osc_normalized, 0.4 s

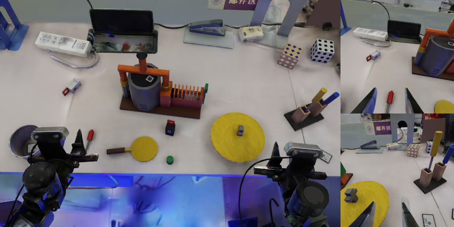R 261 -292 148, 97 -8 -25, -9 -100 -4, 33. L 299 245 159, 96 -5 -27, -3 -99 10, 39. Camera -11 8 840, 47 -2 -88, -2 -100 1

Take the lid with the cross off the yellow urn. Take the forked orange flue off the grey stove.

[0.060, 0.136, -0.025, 0.008, 0.190, -0.009, 0.27, 0.215, -0.232, 0.064, 0.052, 0.096, -0.046, 0.12]
